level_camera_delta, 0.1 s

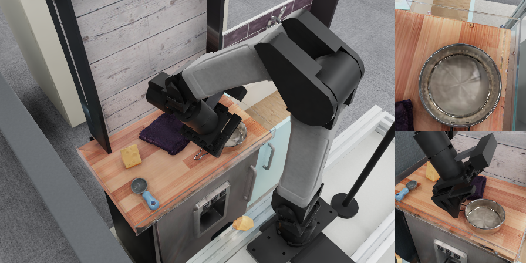R 26 677 507, 35 85 38, 76 -2 -65, 56. Camera 706, 0 77 64, 100 0 0

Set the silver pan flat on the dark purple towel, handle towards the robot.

R500500500500500500454
